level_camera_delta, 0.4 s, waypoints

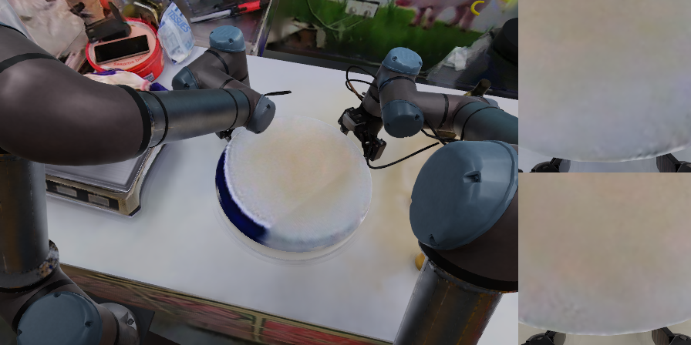R 274 830 557, -13 99 -8, -50 0 86, 88. L -34 825 603, 9 99 -12, -80 0 -61, 87. Camera 851, 1 86 50, 100 -2 0

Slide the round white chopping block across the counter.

R487497460500500501500 L494497440498501499501
